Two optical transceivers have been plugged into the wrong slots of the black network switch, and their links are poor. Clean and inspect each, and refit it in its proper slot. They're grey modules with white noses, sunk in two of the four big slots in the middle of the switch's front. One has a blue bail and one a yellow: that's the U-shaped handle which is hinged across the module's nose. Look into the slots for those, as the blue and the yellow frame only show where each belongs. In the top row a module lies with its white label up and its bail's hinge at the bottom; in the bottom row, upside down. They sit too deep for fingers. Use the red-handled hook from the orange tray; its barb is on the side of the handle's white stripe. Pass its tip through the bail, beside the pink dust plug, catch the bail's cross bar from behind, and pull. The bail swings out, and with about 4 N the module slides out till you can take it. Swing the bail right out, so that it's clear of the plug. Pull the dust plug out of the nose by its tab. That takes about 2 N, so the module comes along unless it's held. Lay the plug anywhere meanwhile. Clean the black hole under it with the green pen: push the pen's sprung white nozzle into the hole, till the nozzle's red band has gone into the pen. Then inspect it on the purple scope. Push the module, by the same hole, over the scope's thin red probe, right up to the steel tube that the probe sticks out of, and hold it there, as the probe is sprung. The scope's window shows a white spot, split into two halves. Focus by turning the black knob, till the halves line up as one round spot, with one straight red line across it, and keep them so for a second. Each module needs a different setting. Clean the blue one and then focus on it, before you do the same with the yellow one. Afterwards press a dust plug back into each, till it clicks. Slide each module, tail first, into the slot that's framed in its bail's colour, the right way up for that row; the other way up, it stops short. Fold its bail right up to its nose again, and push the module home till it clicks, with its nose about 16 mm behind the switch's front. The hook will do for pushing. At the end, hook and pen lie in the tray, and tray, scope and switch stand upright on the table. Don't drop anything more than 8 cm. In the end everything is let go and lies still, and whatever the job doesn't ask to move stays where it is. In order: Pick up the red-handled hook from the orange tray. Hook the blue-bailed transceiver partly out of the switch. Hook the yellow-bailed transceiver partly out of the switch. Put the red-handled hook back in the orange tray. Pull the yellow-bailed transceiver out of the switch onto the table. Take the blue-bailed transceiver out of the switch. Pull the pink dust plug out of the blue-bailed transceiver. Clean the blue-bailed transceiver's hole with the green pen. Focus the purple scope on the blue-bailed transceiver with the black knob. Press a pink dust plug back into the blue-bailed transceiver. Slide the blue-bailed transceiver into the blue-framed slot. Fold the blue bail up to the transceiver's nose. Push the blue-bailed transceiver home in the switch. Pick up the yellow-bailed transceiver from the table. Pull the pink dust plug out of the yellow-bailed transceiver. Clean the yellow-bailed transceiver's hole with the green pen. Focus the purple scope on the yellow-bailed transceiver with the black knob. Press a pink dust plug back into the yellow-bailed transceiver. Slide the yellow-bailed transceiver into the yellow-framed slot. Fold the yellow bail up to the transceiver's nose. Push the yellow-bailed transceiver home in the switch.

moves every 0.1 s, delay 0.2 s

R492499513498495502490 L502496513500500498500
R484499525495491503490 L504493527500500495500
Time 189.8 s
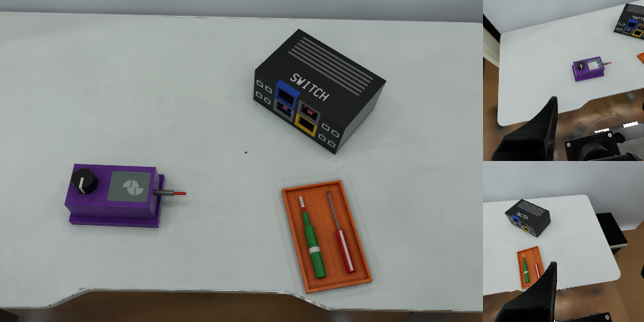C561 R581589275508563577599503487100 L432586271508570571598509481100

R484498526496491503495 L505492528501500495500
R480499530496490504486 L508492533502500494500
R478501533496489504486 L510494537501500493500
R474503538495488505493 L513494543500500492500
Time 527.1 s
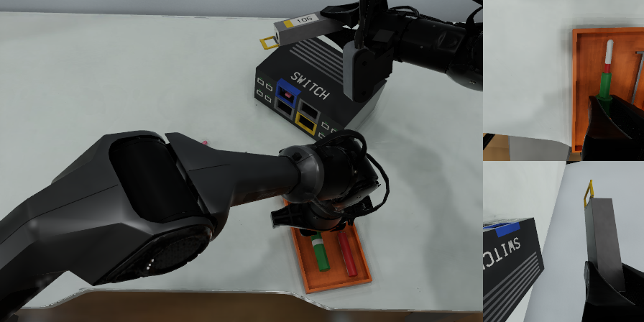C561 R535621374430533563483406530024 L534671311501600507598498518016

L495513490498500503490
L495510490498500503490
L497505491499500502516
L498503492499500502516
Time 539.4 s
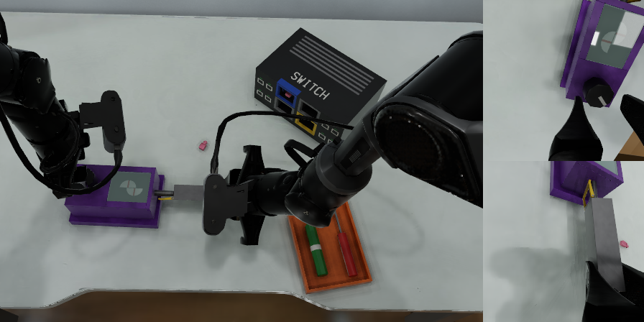C561 R497666323447577537503459591024 L444652324500600500523500403047

R495500499
R495500499
R495500499
R496500499
R497500499
R497500499
R497500499
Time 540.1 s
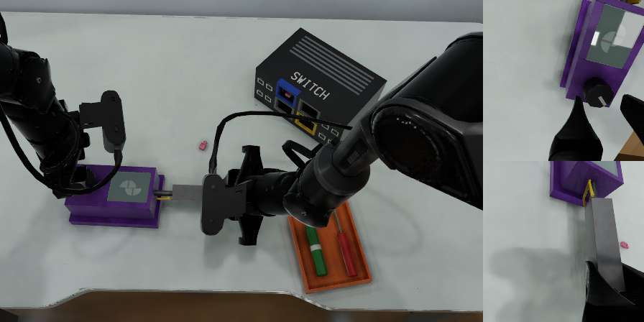C561 R497666323447576537503459591024 L444652324500600500523500403047

R498500499
R498500500
R497500500
R497500499
R498500500
R498499500
R498499499
R498499499
L500502499500505500500
R498499500 L500505498499510500500
L500510499499513500500
L500514499499513500500
L500513499499509500500
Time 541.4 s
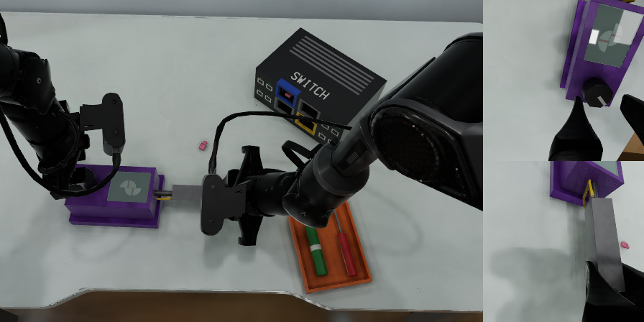C561 R496666323447576537504459591024 L444652324500600500515500401047

L500513500500505500500
L500512501
L500513501
L499514501
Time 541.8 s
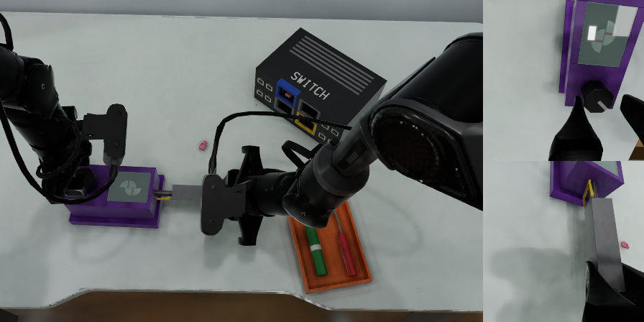C561 R496666323447576537504459591024 L444655323500600499507499400047

L499514500
L499511500500501500460
L499507501500501500460
L499506499499501500466
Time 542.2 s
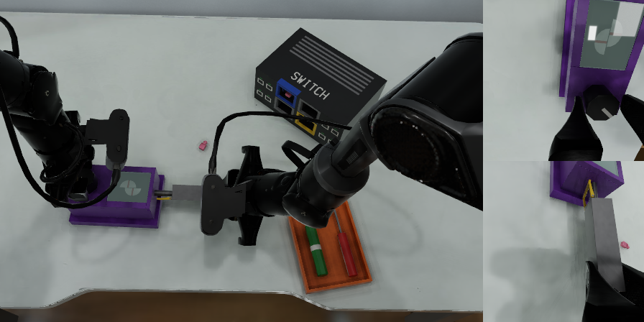C561 R496666323447576537504459591024 L444658324500600499506499400034

L500506499499500500467
L500505499499500500467
L499505499499496500490
L499506499499493500490
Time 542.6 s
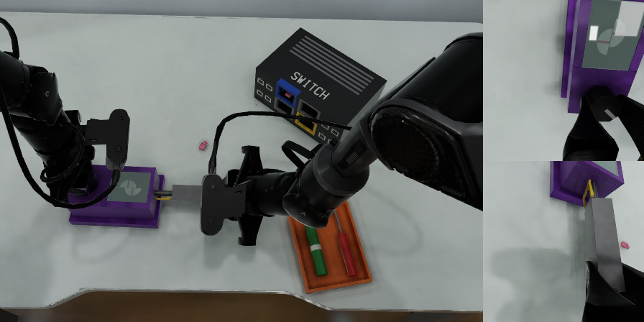C561 R496666323447576537504459591024 L444658324500600500506500400034

L500506499499487500490
L500505499499482500490
L500505499499480500490
L500505499499479500490
L500505499499479500490
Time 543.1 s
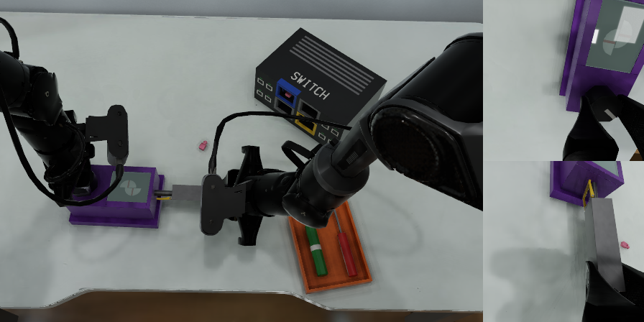C561 R496666323447576537504459591024 L444658324500600499520499402034

L500505498499479500490
L500505498499479500490
L500505498499479500490
L501505498499479500490
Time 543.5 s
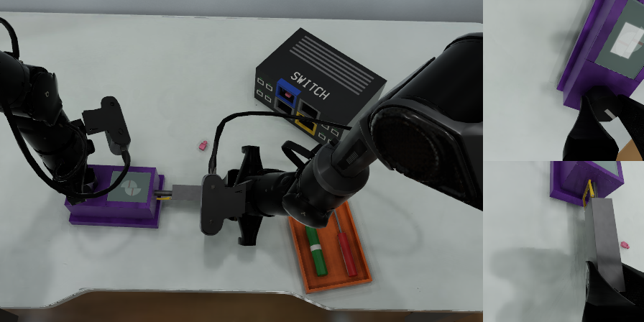C561 R496666323447576537504459591024 L444658324500600499542499409034

L501505498499479501490
L500505498499480501490
L501505498499480501490
L501505498499481500490
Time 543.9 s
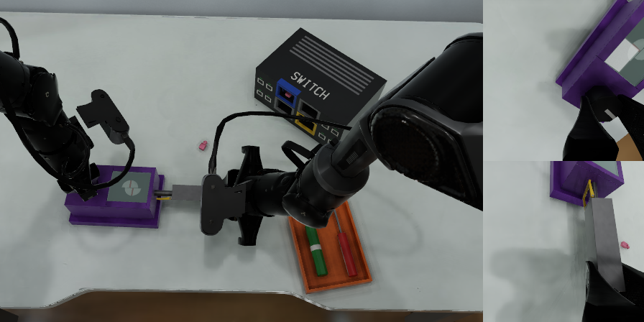C561 R496666323447576537504459591024 L444658324500600499562499422034

L501505498500481500490
L501505498499481500490
L501505498499480501490
L500505498499480501490
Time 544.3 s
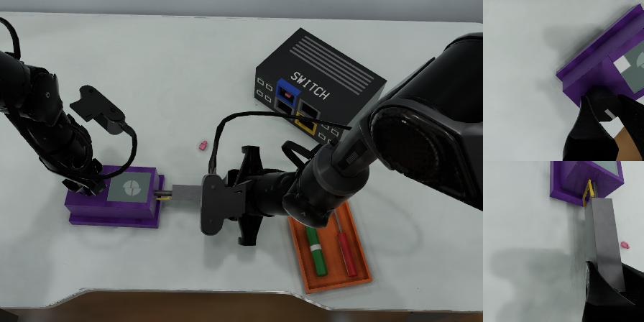C561 R496666323447576537504459591024 L444658324500600499577499437034

L500505498499480501490
L501505498499481501490
L501505498499482501490
L501505498499482501490
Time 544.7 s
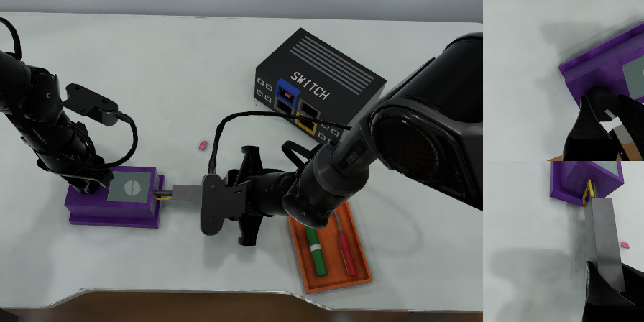C561 R496666323447576537504459591024 L444658324500600499590499457034

L500505498499482501490
L500505498499484500490
L501505498499487500490
L500505498499493501490
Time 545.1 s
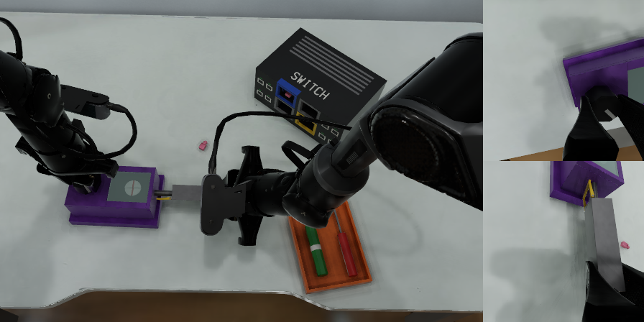C561 R496666323447576537504459591024 L444658324500600499597499476034

L500505497499496501490
L500505498
L500505498
L500505497
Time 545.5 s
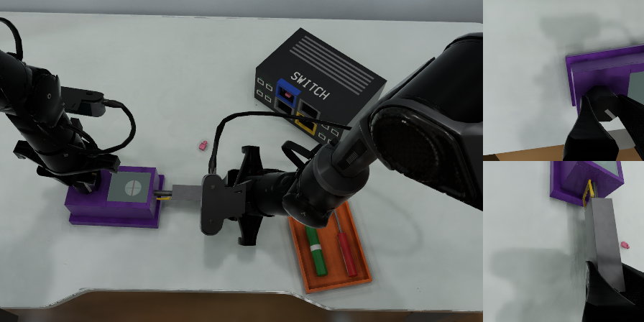C561 R496666323447576537504459591024 L444658324501600499599499483034

L500505497
L500505498
L500505498
L500505497
L500505497
L500505497
L500505498
L501505498
L500505498499505501490
L500505498499509501490
L500505498499508501490
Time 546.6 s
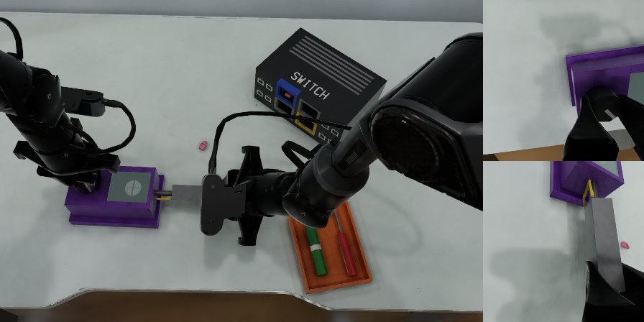C561 R496666323447576537504459591024 L444658324500600499599499484034

L500505498499507500490
L500505498499504500490
L500505498499503500490
L500505498
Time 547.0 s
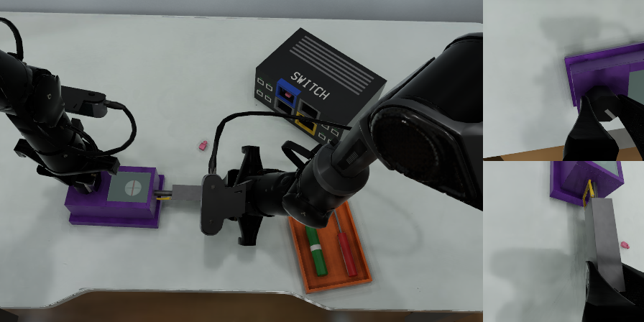C561 R496666323447576537504459591024 L444658324500600499597500477034

L500505498
L500505498
L500505498
L500504498
L500504498
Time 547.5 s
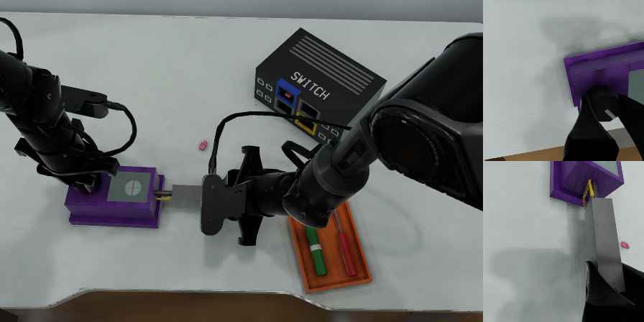C561 R496666323447576537504459591024 L444658324500600499597500476034

L500504498
L500504498
L500504498
L500504498
L500504499
L500504498
L500504498
L500504498
L500504498
L500504499
L500504498
L500504498
L500504499
L500504499
L500504498
L500504498
L500504498499500501521
L500504498499500501521
L500504498499500500518
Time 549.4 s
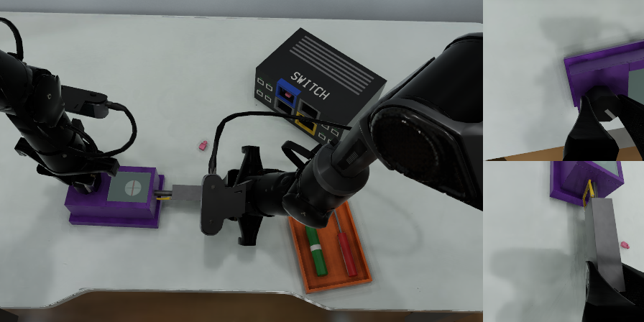C561 R496666323447576537504459591024 L444659323500600498597500476043

L501499502
L501497504
L501497504
L501497504
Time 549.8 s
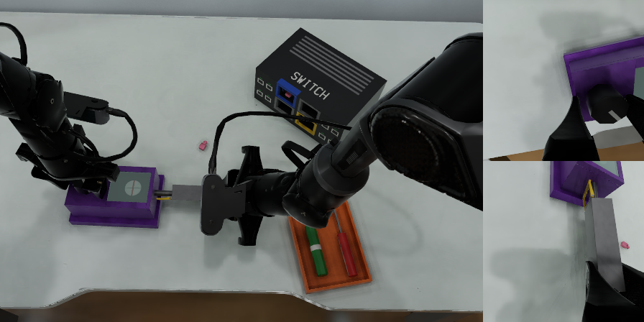C561 R496666323447576537504459591024 L444660322500600497597500476053

R510500500 L501486503
R521500501 L501475503
R530500501 L501465503
R536501500 L501460502
R538501499 L512471512502502500493
R539501499 L522483524503504500493
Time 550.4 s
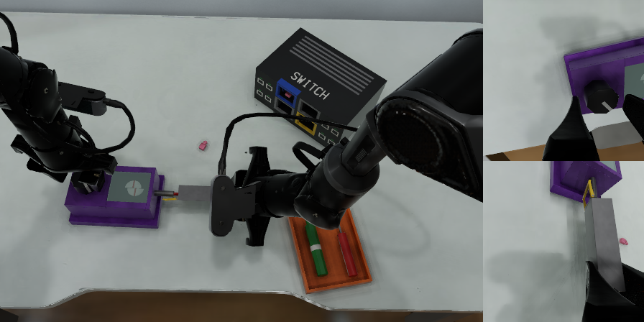C561 R501666323445575537504458591024 L444653323500600498597500476053

R531502498499501497490 L522491524503504499500
R529499497499501496490 L524499524503504499489
R528495496498501496490 L526505523502505500490
R529493497498501496490 L531507525502506500494
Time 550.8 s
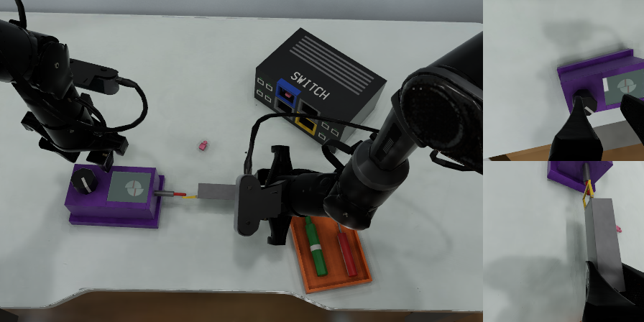C561 R507665323443573537504457590024 L450650330501600501596500471043

R526491498499499496490 L534507526503506500489
R523490498501497495490 L535508525503506499489
R521489498502496495490 L535508524503506499494
R518493498504493494490 L536509522503506499500
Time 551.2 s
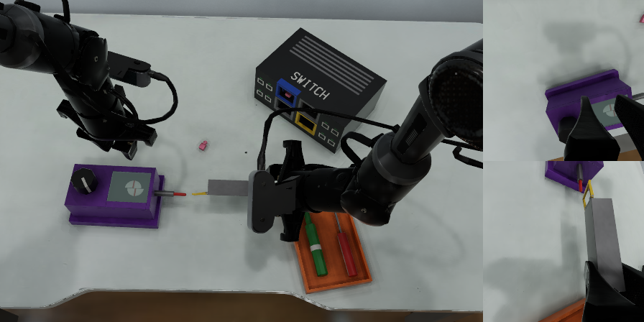C561 R511660324442572538502455589024 L461654337502600503593499464028

R516496499506491494490 L538509520503506499500
R515498500508490494490 L537509518503506499500
R514497501509489495490 L538509516503506499500
R513497501509489495490 L539510515503506499500
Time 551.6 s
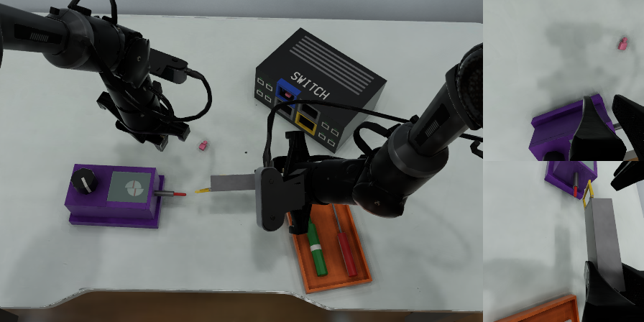C561 R512656325439570537492447585024 L473659344504600506590499457028

R513497501508490495490 L538509513503505499500
R513500499505494495490 L525504509502503500500
R513499500506493495490 L515508506
R512498501507492495490 L508511506502501500500
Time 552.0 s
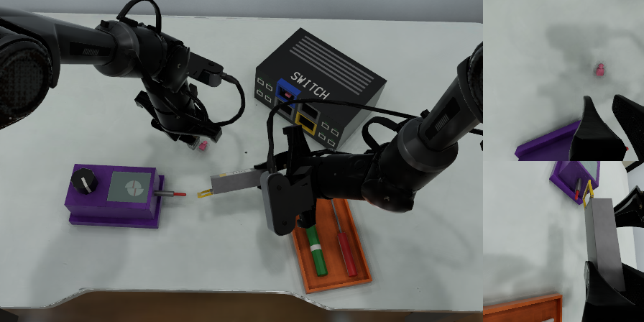C561 R512654326435566537481439577024 L484665347505600507587499451028

R513497501508491495490 L507513506
R512499501506494496490 L506509505
R512497502509492496490 L507501507
R512495503511490495490 L506495508503500499500
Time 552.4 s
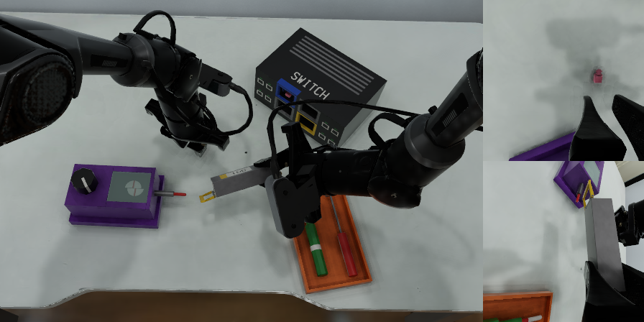C561 R512652326432564535472433568024 L484670346504600506587499450028

R512497502509492495490 L506492509503500499500
R512497502509492495490 L505492508503500499500
R512496502510491496490 L504493507
R512496503510491496490 L504494506
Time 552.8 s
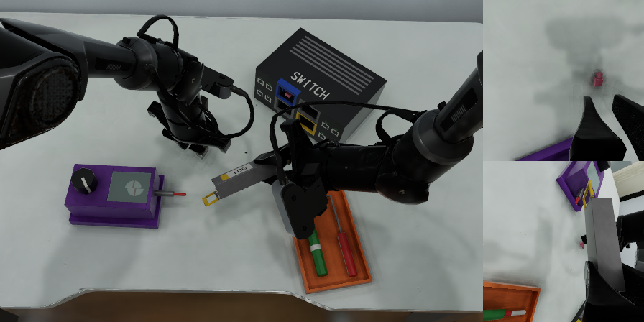C561 R512650327428560534463425555024 L485671347504600506587499450028

R512495503511491496490 L504494506
R512495503512490496490 L504494506
R511497503509494496490 L504493506
R511500502504497496490 L504493506
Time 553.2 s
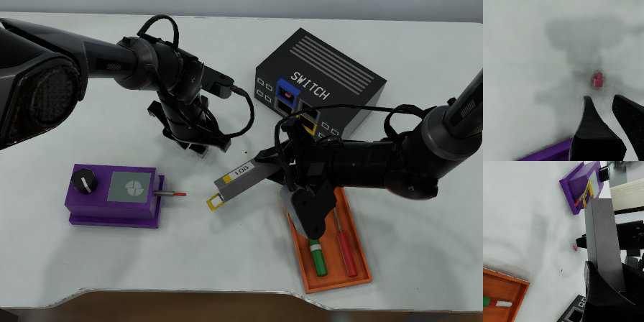C561 R512647327424557532457420542024 L485671347504600506587499450028

R510502502501501496490 L504494505
R511503502500502497490 L504494504
R511504502499502497490 L504494505
R511504502499502497490 L503494505
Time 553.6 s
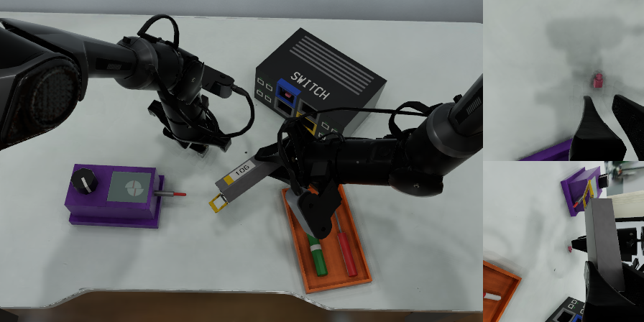C561 R512646327423555532455418536024 L485671347504600507587500450028

R511504502499503496490 L503494504
R511505502499503496490 L503494504
R511505502499503497490 L503494504
R511505502499503496490 L503494504
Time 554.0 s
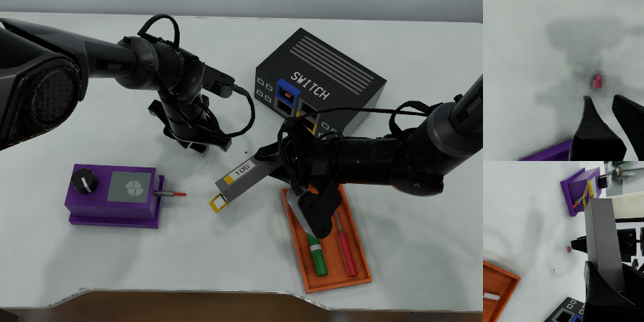C561 R512646327423555531455418535024 L485671347504600507587500450028

R511505502499503496490 L503494504
R511505501498503496490 L503494504
R511505501498503496490 L503495504
R511505501498503496490 L502495504
R512505502498503496490 L502496503
R512505502498503496490 L501496503
R511506501498503497490 L501496503
